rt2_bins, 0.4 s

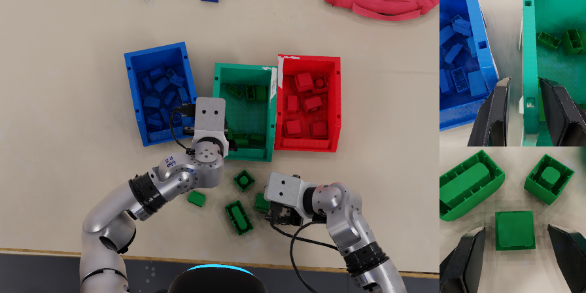R 252 -73 19, 6 70 -71, 100 -10 -1, 52. L 387 44 68, 76 4 -65, 5 -100 0, 25. Camera 40 -7 1067, 28 3 -96, 11 -99 0

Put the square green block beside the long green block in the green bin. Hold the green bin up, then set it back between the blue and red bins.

0 128 128 128 128 128 128 225 128 128 128 128 127 129 255
